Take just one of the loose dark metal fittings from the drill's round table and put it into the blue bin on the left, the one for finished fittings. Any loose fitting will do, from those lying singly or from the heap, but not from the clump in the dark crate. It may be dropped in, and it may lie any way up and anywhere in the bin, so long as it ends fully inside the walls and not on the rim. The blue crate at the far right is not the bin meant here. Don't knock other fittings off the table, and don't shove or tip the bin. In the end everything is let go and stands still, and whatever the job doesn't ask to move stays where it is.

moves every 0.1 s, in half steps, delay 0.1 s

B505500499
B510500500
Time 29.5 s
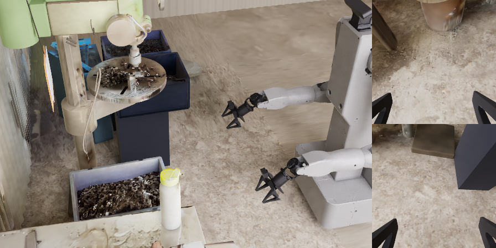C538 R559912780421561492480486597090e709882801 L588915641426563477482515597089e734882677 E500529

B515500500
B518500500
B519500500
B520500500
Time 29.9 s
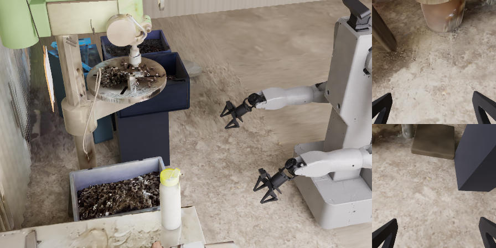C538 R556912779421561492480486597090e706882801 L585915640426563477482515597089e731882677 E500529

B520501500
B520501500
B520501500
B520501500
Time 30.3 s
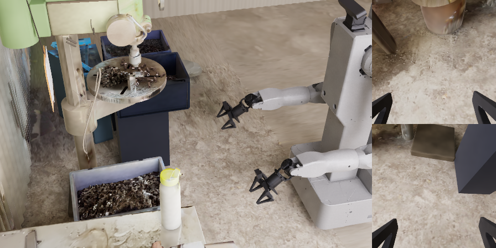C538 R551912778421561492480486597090e701882800 L580915639426563477482515597089e726882676 E500529

B519501500
B519501500
B519501500
B520501500
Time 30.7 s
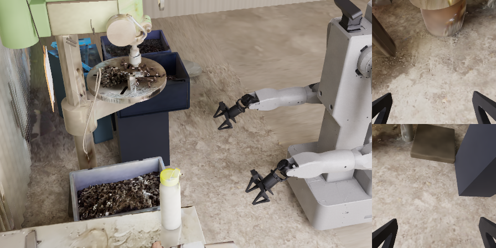C538 R546912777421561492480486597090e697882799 L575915638426563477482515597089e722882675 E500529

B520501500
B520501500
B520501500
B520501500
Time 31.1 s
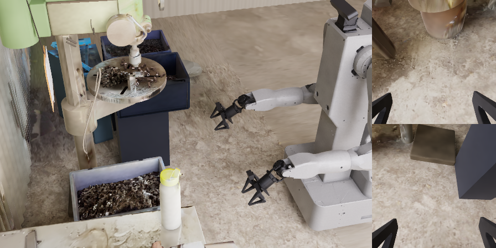C538 R542912776421561492480486597090e692882798 L571915637426563477482515597089e717882674 E500529

B520501500
B520501500
B520501500
B519501500
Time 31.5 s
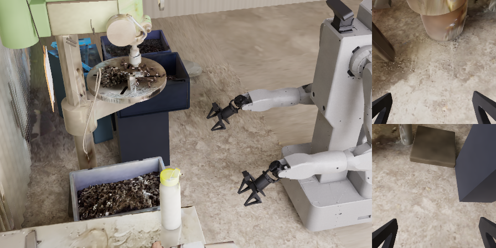C538 R537912776421561492480486597090e687882797 L566915637426563477482515597089e712882673 E500529

B519501500
B519501500
B520502500
B520502500
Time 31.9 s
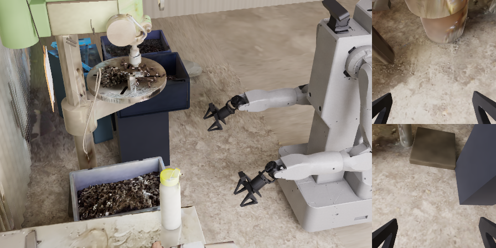C538 R532912775421561492480486597090e682882797 L561915636426563477482515597089e707882672 E500529

B520502500
B520502500
B520501500
B520501500
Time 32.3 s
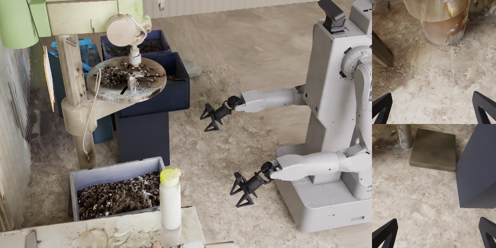C538 R527912774421561492480486597090e677882796 L556915635426563477482515597089e702882671 E500529

B520501500
B520502500
B519502500
B519502500
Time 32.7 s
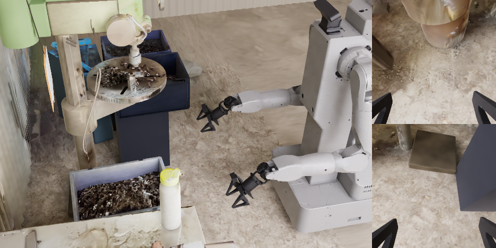C538 R522912773421561492480486597090e673882795 L551915634426563477482515597089e698882670 E500529

B519502500
B520501500
B520501500
B520501500
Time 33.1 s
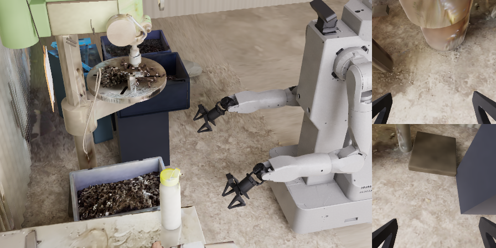C538 R518912772421561492480486597090e668882794 L547915633426563477482515597089e693882669 E500529

B520501500
B520502500
B520502500
B520502500
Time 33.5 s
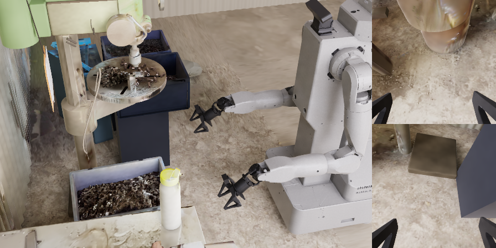C538 R513912771421561492480486597090e663882793 L542915632426563477482515597089e688882668 E500529

B520502500
B520501500
B519501500
B519501500
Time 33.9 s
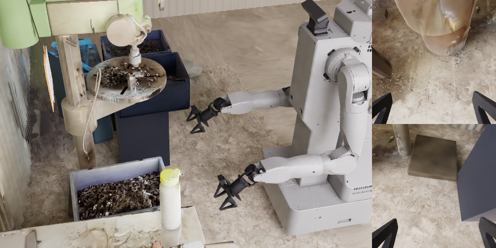C538 R508912770421561492480486597090e658882792 L537915631426563477482515597089e683882667 E500529

B519501500
B520502500
B520502500
B520502500
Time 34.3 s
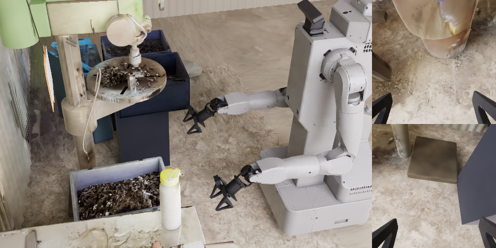C538 R504912769421561492480486597090e654882791 L533915630426563477482515597089e679882667 E500529

B520502500
B520502500
B515501500
B510501500
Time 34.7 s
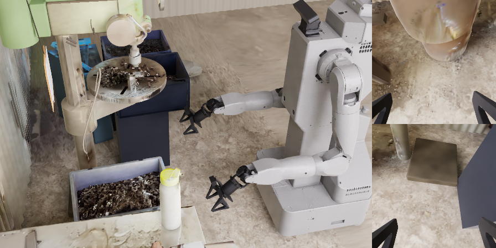C538 R499912768421561492480486597090e649882790 L528915629426563477482515597089e674882666 E500529

B505501500
hold
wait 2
L498482510500504500495
L496464522500510498495
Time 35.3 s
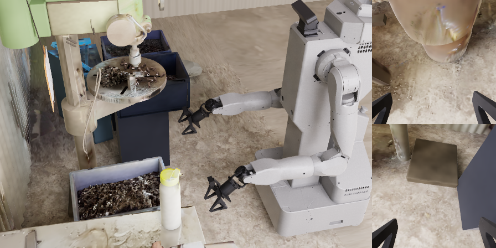C538 R497912768421561492480486597090e647882790 L526915629426564477482515597088e672882665 E500529

L491436537503518496500
L484412544502522498500
L479396549500524500500
L476390552500526500500
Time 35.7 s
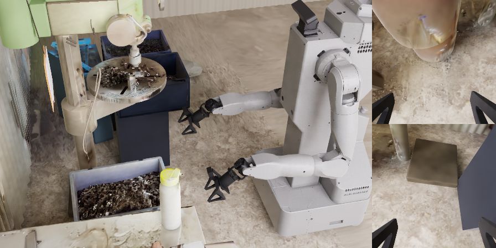C538 R497912768421561492480486597090e647882790 L525904637426566487495513599085e672881659 E500529

L475392556502526498500
L479398549502526500500
L487428528498516498500
R500490500e500498500 L485424526497514493500e443390249
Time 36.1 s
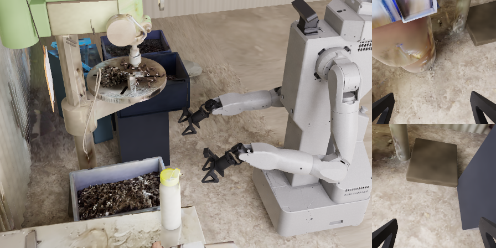C538 R497913768421561492480486597090e647880790 L521887650425566503512510599085e667876646 E500529

Re500512500 L479408537497520493500e412376240
R500510500 L475384560499530492500e383352242
R502516500 L470360572498536489500e359324252
R500506500 L467338579498540487491e340302269
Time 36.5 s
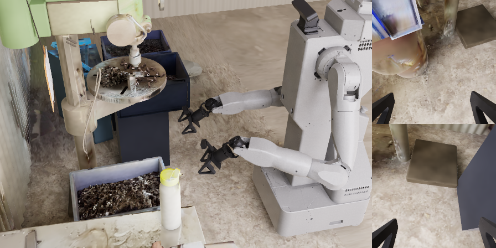C538 R497911768421561492480486597090e647879790 L518879657426566510520508598085e661867626 E500529

L475364558496532489491e360314301
L473358566496536487500e350306322
L471350578497540485496e338294342
L477370561496534487500e361308362
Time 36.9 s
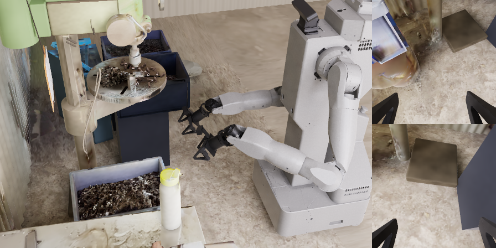C538 R497912768421561492480486597090e647879790 L514866666428567519532507595074e648856610 E500529

L468354571496538487500e348298378
L462340584499542486495e335286394
L467360569498536487495e355298406
L458344584498540487500e342288422
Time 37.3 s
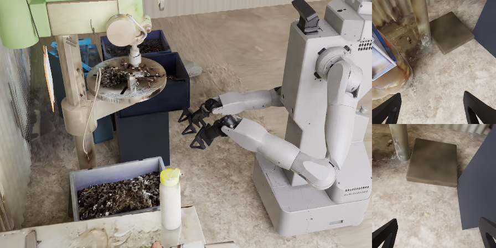C538 R497912768421561492480486597090e647879789 L511856674432568527542506591068e637844602 E500529

L463362566498534489495e361298427
L454346583498540489495e347292445
L459364568498534489500e367302449
L450348582500540490500e355300469
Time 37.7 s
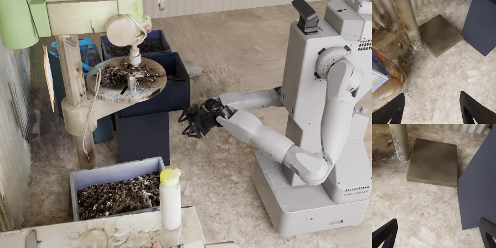C538 R497912768421561492480486597090e647879789 L508847682437569535552504585061e625832597 E500529

L454364571499534492495e375310471
L443348585499538492495e361308491
L452366572499532492500e380318490
L441352589499538492500e370314510
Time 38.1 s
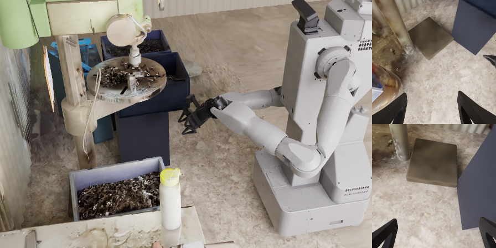C538 R497912768421561492480486597090e647879789 L505839688442570541559503581056e617821595 E500529

L449368576499532494495e389326508
L440354595501532496495e376330530
L448374582501526496500e396342525
L437362596500524498500e388344544
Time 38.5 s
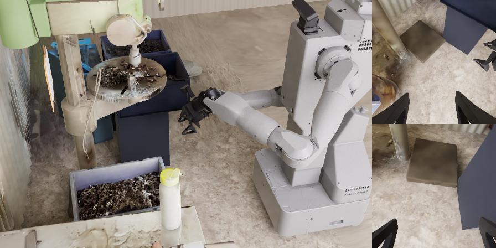C538 R497912768421561492480486597090e647879789 L501830694448572546567500575051e607809596 E500529

L447382580500518498495e408358538
L440374593500514500495e402366555
L433366608500510502500e397372574
L445388589500508502495e419388562
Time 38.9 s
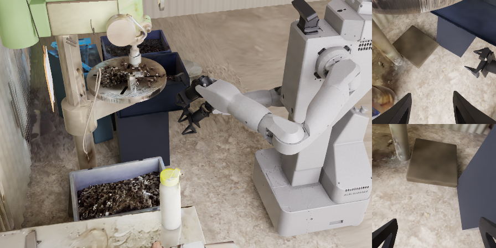C538 R497912768421561492480486597090e647879789 L495819703452572550571499570046e597795600 E500529

L443390597499506504495e419396574
L440392603e421406585
L436396604499502504495e425416596
L442406605500502502495e433426599
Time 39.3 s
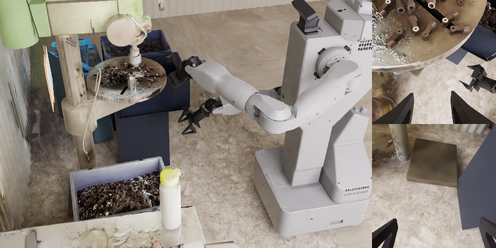C538 R497912768421561492480486597090e647879789 L485802718453572551573498568040e584779612 E500529

L453428589498502502494
L460446572
L474466552
L480480533e489448535
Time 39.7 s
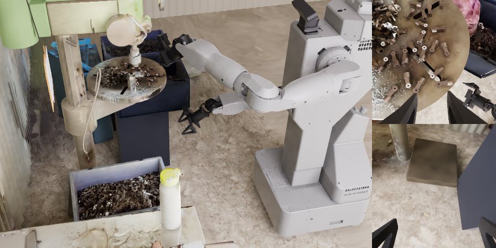C538 R497912768421561493480486597090e647879789 L476788735453572551574500568033e574768627 E500529

L491494515e497456514
L495488503
L497480504
L498494500
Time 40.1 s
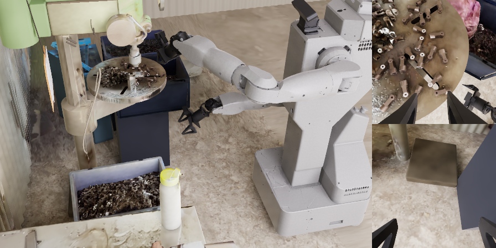C538 R497912768421561493480486597090e648879790 L475787738453572551574500567033e573763631 E500529

hold
hold
hold
L495514515498494498500
L490524531497488495500
